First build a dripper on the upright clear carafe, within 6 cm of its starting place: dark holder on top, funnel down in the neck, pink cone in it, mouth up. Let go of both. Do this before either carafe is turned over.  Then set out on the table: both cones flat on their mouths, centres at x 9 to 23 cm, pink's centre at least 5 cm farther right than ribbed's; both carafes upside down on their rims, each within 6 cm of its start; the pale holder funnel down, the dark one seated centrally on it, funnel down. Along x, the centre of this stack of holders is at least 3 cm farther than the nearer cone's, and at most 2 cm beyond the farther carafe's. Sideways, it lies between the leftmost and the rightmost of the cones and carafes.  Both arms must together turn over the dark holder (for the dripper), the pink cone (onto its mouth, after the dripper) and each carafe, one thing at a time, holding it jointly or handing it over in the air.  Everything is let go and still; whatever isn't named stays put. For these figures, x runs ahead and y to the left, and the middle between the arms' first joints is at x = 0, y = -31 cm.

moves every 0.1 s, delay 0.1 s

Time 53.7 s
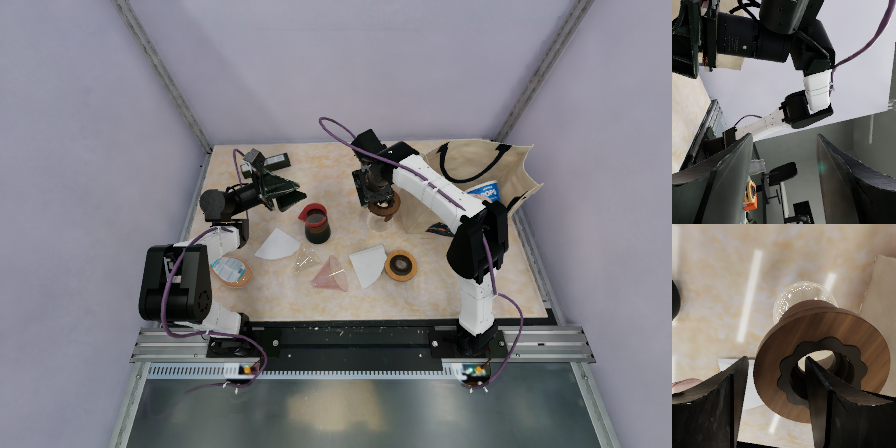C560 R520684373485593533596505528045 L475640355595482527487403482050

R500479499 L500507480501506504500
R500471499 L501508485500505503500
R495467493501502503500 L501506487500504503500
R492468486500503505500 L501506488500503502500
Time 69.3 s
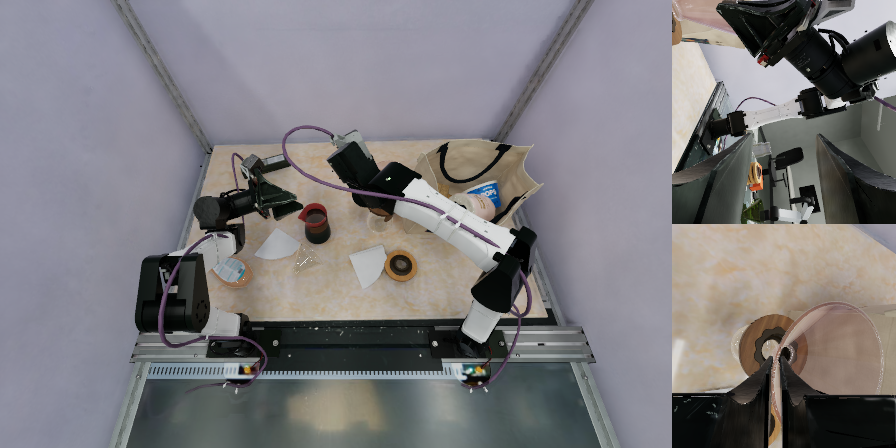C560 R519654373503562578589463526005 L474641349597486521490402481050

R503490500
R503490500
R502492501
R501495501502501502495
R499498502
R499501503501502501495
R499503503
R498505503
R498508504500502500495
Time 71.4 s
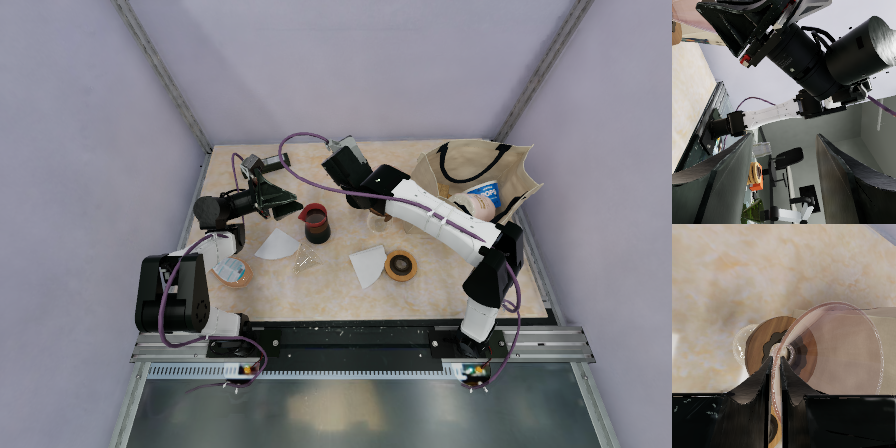C560 R517661374505564576588461527005 L474641349597486521490402481050

R498512503
R498509503
R499506502
R499506502
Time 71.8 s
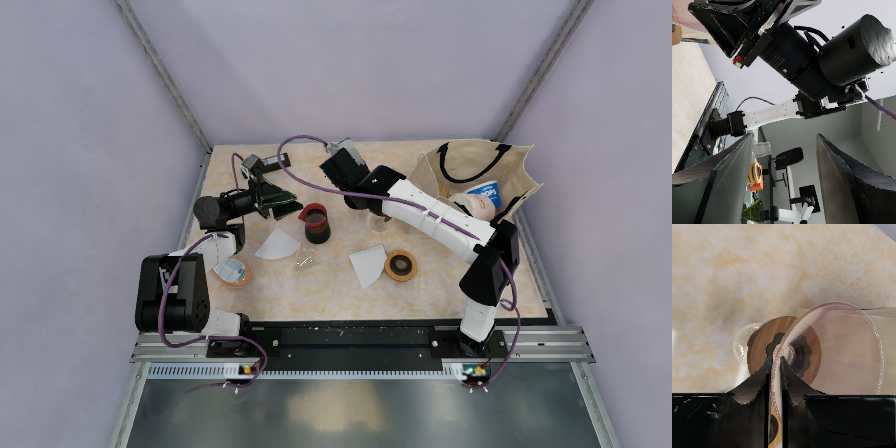C560 R517663375506565576587460527005 L474641349597486521490402481050

R499506502
R499506502
R499506502
R499506502
R499506502
R499504502
R498502501
R498500500
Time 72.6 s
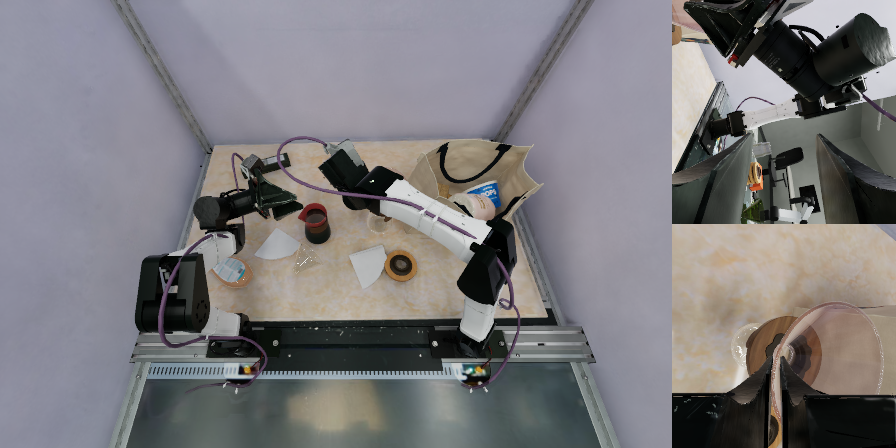C560 R517664375509565576587459526005 L474641349597486521490402481050

R498500500
hold
R498500500
R498500500
hold
R498500500
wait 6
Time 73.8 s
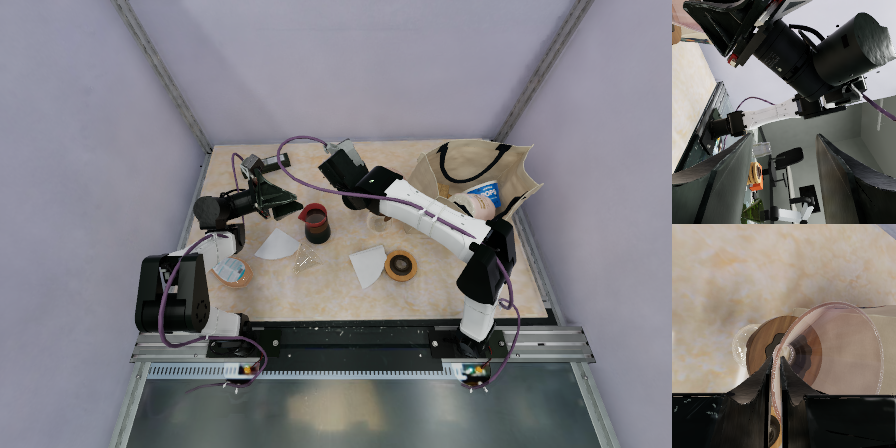C560 R517664375509565576588459525005 L474641349597486521490402481050

hold
R499500499500499500540
R499500499500499500540
R500500500500499500540
R500500500500499499512
R500500500500499499508
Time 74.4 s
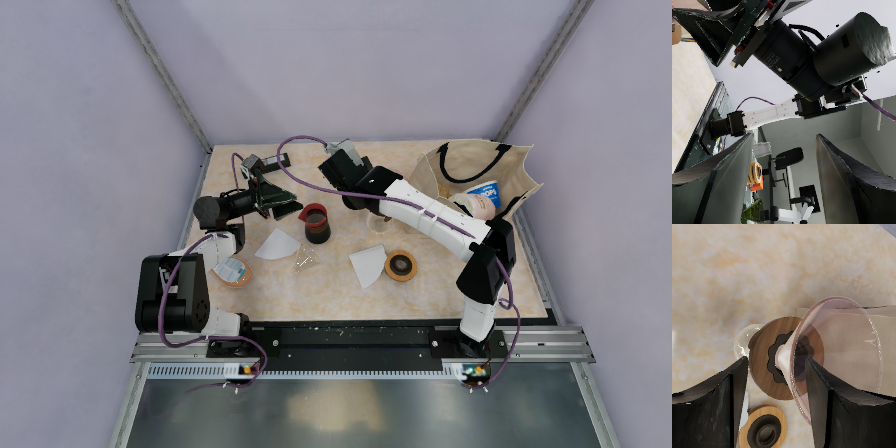C560 R516664375508565575588460525048 L474641349597486521490402481050

hold
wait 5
R499495499
R497492497
R494485495
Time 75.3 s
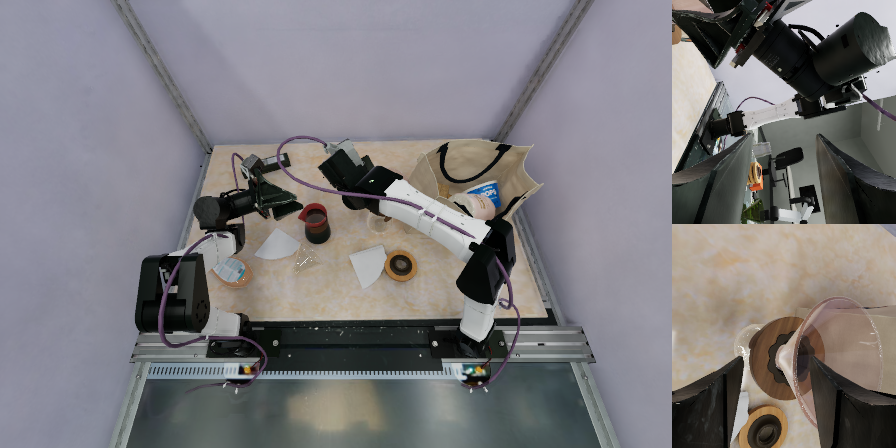C560 R516664375508565576588460525053 L474641349597486521490402481050

R492481493
R492479490
R492478486
R492477482498501497500
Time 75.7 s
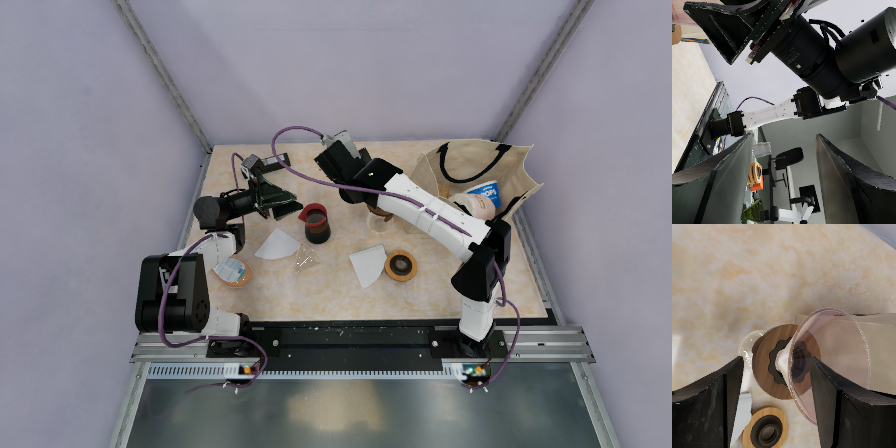C560 R513657376506564577589462526053 L474641349597486521490402481050

R494475481498502496500
R500481474494498494500
R507488466490494492500
R517506460486489490500
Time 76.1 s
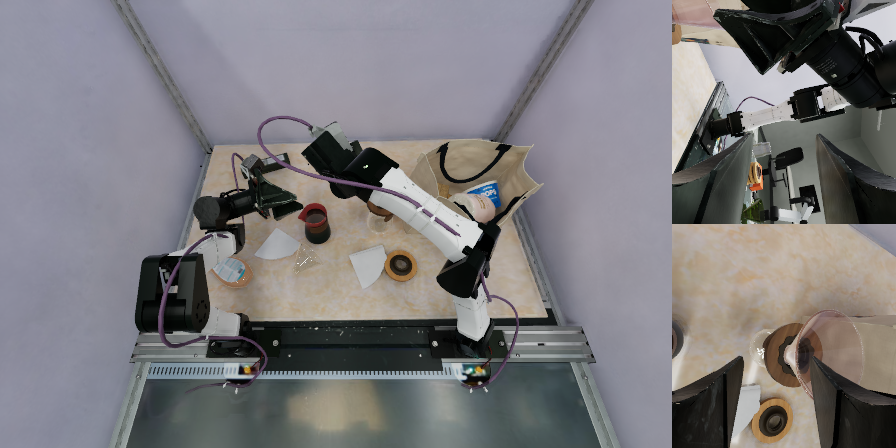C560 R508649372503565576588463528053 L474641349597486521490402481050

R520518457483485490500
R524524455482482493500
R525522455483480496500
R517512466489484499500
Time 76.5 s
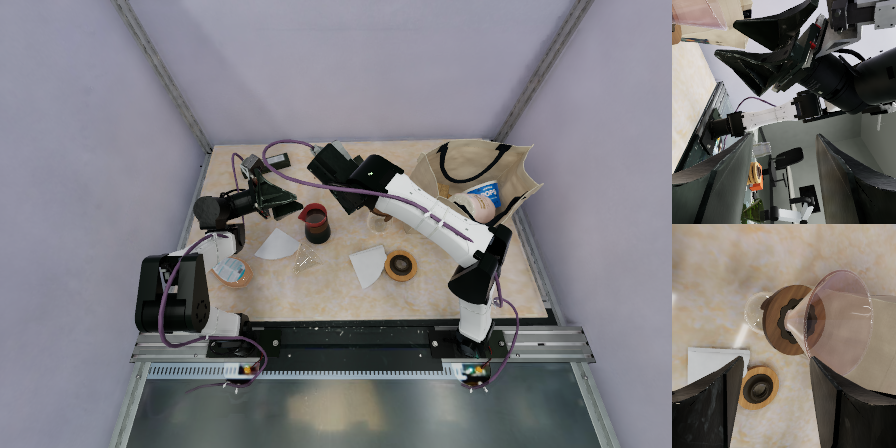C560 R514657361502577564580460545053 L474641349597486521490402481050

R512513469491485502500
R510517471491485503500
R512521471490486503500
R513521469490486504500
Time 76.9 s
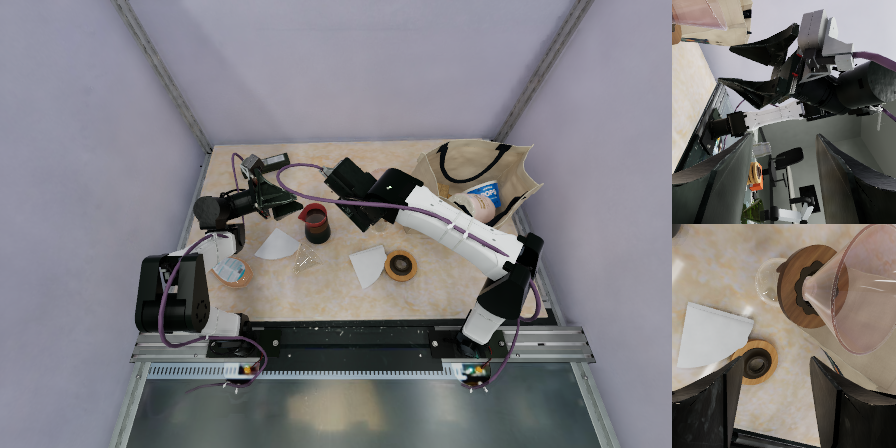C560 R519664350494585553571466562053 L474641349597486521490402481050

R513519469490487507500
R515521467490488507500
R516524467489486507500
R516527468488485507500
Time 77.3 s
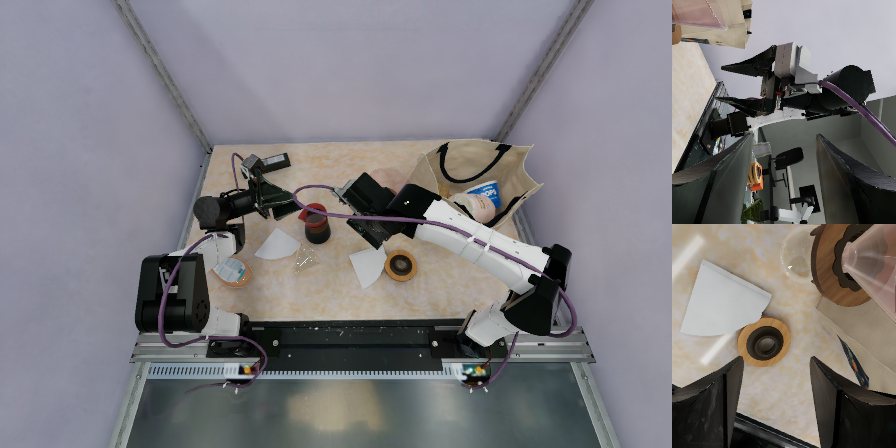C560 R524670342487589544566475571053 L474641349597486521490402481050

R513526473489485506500
R513529476489483505500
R513532477488480504500
R510526482491483504500
